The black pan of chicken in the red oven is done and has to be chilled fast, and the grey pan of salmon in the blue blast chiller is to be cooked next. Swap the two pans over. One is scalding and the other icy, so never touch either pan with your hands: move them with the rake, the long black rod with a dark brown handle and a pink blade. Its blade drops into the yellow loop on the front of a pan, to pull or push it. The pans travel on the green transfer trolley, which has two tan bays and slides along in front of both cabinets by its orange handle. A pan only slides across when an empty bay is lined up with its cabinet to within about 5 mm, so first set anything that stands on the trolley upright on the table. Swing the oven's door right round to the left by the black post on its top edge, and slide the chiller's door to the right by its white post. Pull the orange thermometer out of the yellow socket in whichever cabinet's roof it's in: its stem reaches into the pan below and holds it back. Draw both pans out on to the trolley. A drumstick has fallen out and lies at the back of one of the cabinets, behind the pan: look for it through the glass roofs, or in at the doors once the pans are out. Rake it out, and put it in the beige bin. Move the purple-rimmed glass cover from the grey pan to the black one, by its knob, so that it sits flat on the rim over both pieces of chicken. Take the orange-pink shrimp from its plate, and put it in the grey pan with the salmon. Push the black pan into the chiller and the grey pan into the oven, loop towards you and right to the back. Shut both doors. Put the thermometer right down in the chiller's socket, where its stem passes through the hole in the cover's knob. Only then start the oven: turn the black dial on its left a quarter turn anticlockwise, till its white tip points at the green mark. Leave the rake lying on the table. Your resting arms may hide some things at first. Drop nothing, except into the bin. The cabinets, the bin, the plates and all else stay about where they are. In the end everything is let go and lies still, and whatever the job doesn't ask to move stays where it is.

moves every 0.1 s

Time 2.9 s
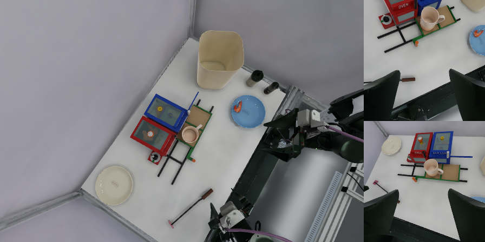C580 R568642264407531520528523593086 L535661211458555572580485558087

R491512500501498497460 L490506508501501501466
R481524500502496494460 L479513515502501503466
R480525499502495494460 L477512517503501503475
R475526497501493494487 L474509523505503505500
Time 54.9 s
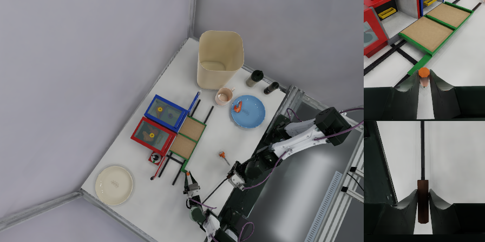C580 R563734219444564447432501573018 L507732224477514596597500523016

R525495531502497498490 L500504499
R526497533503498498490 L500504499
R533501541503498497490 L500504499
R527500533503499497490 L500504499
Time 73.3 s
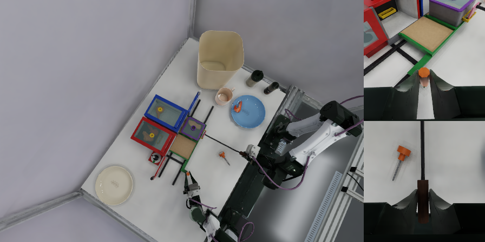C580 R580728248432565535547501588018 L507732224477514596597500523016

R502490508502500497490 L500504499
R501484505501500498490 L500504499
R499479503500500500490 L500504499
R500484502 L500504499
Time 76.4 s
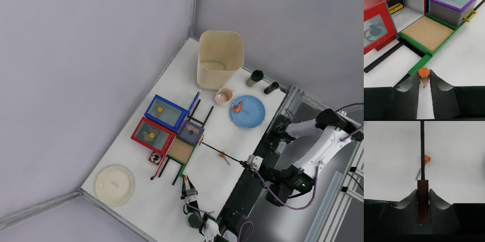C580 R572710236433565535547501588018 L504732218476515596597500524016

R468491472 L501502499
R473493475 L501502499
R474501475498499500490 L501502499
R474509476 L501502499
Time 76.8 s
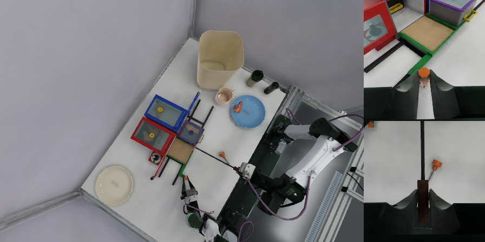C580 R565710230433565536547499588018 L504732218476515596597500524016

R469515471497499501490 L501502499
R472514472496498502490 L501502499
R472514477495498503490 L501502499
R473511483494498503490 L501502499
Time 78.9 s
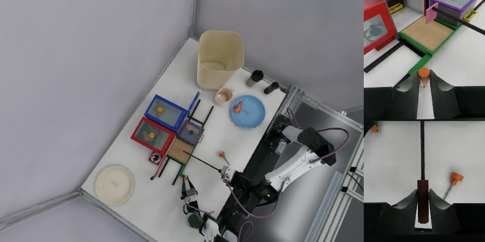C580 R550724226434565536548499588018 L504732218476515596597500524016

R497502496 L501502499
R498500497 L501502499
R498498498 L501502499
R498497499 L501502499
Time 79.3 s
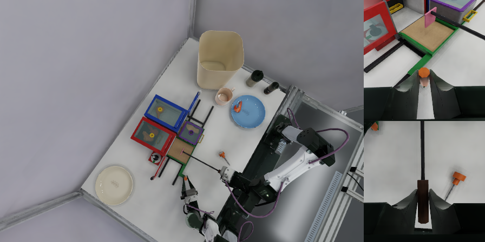C580 R550725225434566535547500588018 L504732218476515596597500524016

R499497499 L501502499
R499497499 L501502499
R499497499 L501502499
R499498499 L501502499
R499498499 L501502499
L501502499
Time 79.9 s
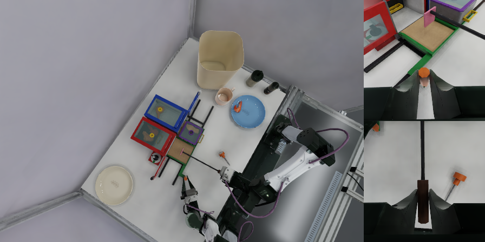C580 R549724225434566535547501588018 L504732218476515596597500524016

L501502499
L501502499
L501502499
L501502499
R488499504500498501490 L501502499
R476498508500496501490 L501502499
R466497514500496501490 L501502499
R461498517500497500490 L501502499
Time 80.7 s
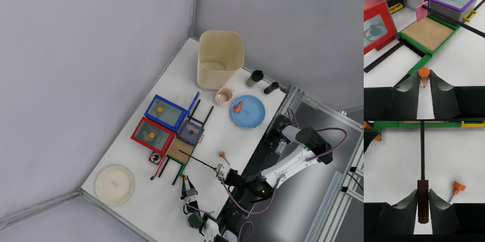C580 R543723229433565535547501588018 L504732218476515596597500524016

R461498516 L501502499
R464499512500497500490 L501502499
R475500506500496500490 L501502499
R478500505500497500490 L501502499
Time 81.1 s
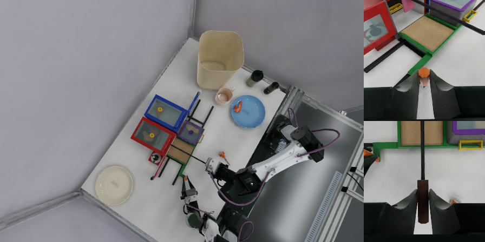C580 R533723234433565536547499588018 L504732218476515596597500524016

R481500504499497500490 L501502499
R480499504 L501502499
R481500505 L501502499
R486500502 L501502499
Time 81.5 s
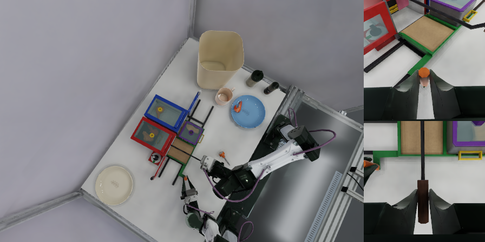C580 R528723237433566536546499589018 L504732218476515596597500524016

R488500500 L501502499
R490499499498499501490 L501502499
R489499500 L501502499
R488499501 L501502499
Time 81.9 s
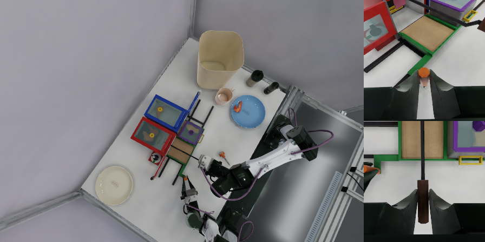C580 R526723238433566535546499589018 L504732218476515596597500524016

R488500502498501501490 L501502499
R490500501 L501502499
R493500499 L501502499
R497501499 L501502499
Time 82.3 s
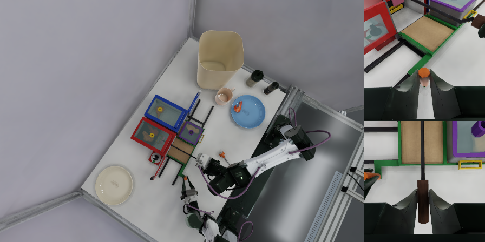C580 R523722239434565536547500588018 L504732218476515596597500524016

R498501498 L501502499
R498501498 L501502499
R498501498 L501502499
R498500498 L501502499
R498500498 L501502499
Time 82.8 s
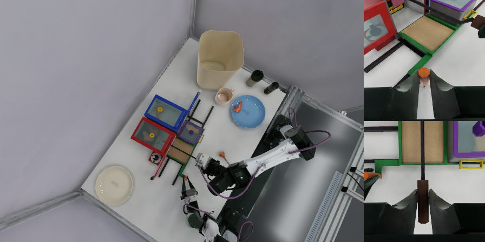C580 R523722239434566535547500588018 L504732218476515596597500524016

R498500499 L501502499
L501502499
L501502499
L501502499
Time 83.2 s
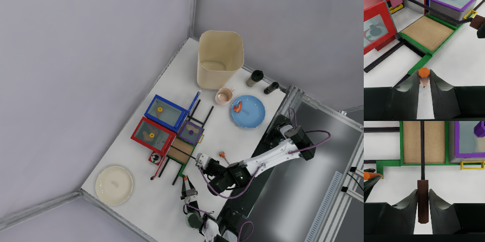C580 R523722239433566535547501588018 L504732218476515596597500524016

L501502499
hold
R496500502 L501502499
R492500504501499500490
R492500504 L501502499
R491499504
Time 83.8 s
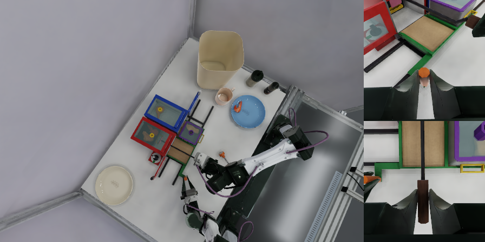C580 R521723240433566535547500588018 L504732218476515596597500524016

R491497502 L501502499
R490496501 L501502499
R491497501 L501502499
R494500502
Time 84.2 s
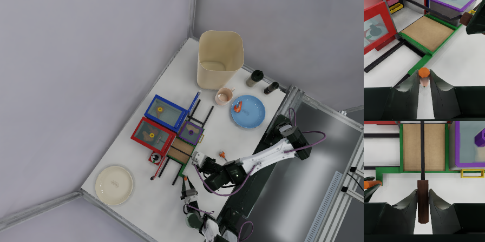C580 R518723241433566535546500589018 L504732218476515596597500524016

R496504502499500500490 L501502499
R497504501 L501502499
R498503500
L501502499
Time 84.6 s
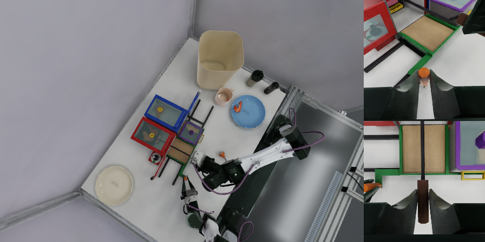C580 R517724241433566535547501588018 L504732218476515596597500524016

L501502499
L501502499
hold
L501502499
L501502499
L501502499
L501502499
L501502499
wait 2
L501502499
R501505501 L501502499
R501509501501501498490
R502513501502501497490 L501502499
R503516501502501496490 L501502499
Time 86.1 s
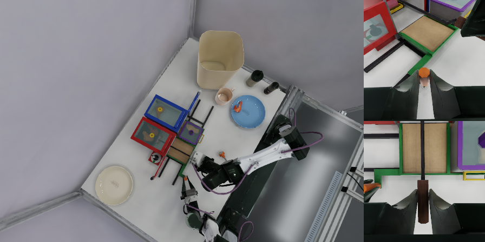C580 R517726241434566535547500589018 L504732218476515596597500524016

R502511501502500497490 L501502499
R502504501 L501502499
R502500501500501500490 L501502499
R504499499 L501502499
R507499497 L501502499
R507499497
R509499495 L501502499
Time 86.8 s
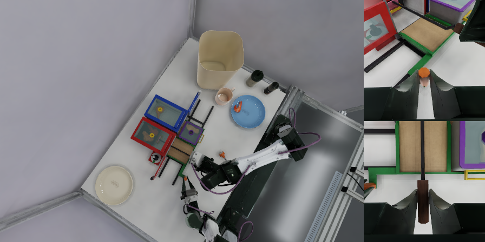C580 R518728241435567536547498588018 L504732218476515596597500524016

R510499494 L501502499
R510498494 L501502499
R510498494 L501502499
R509497496 L501502499
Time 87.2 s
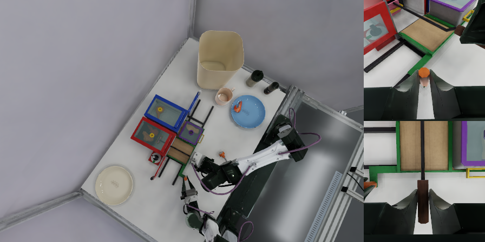C580 R518729241435567535547499588018 L504732218476515596597500524016

R508497498 L501502499
R508497498 L501502499
R507496498
R506495499
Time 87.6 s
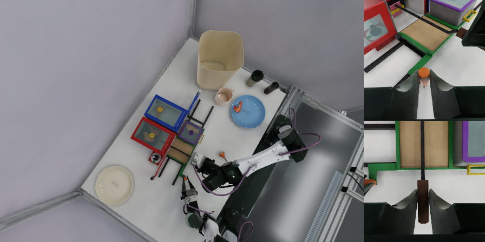C580 R519730240436568536547499588018 L504732218476515596597500524016

R504495501 L501502499
R502494503 L501502499
R500493503
R499493502 L501502499
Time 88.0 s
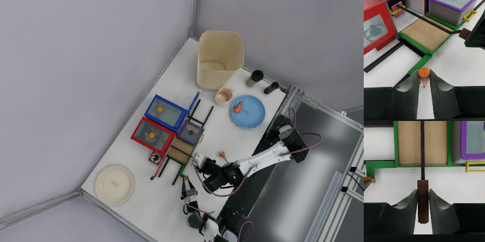C580 R521730240436568536548497588018 L504732218476515596597500524016

R498494501 L501502499
R497496501 L501502499
R497497500
R497497500 L501502499
R497498500 L501502499
R497498500 L501502499
R497498500 L501502499
R498498499 L501502499
R498498499
R498498499 L501502499
R498498499 L501502499
R498498499 L501502499
R498498499 L501502499
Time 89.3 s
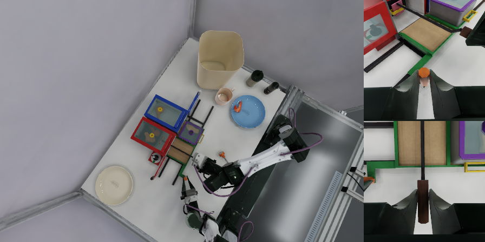C580 R521729240436567537548498588018 L504732218476515596597500524016

R498498499 L501502500
R499498499
L501502499
L501502499
hold
R504501497499500502490 L501502499
R509504495498501505490
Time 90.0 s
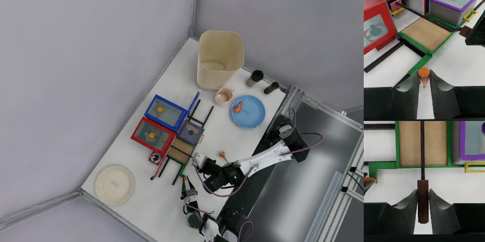C580 R520728240435567536548499588018 L504732218476515596597500524016

R518507493498501504490 L501502499
R527512490
R531513487 L501502500
R533514486500501498490
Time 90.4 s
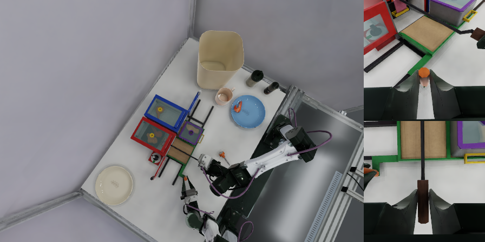C580 R526727237432564535548503588018 L504732218476515596597500524016

R534513487501501497490 L501502499
R535514488501501496490 L501502499
R537515492502502495490 L501502499
R538515494503502495490 L501502500
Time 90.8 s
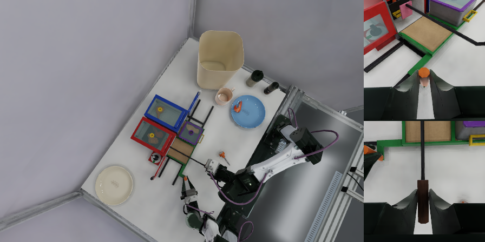C580 R532727231431564533547505588018 L504732218476515596597500524016

R538514495503502495490 L501502500
R538514495503502495490 L501502499
R538515496504502495490 L501502499
R538514497504502495490
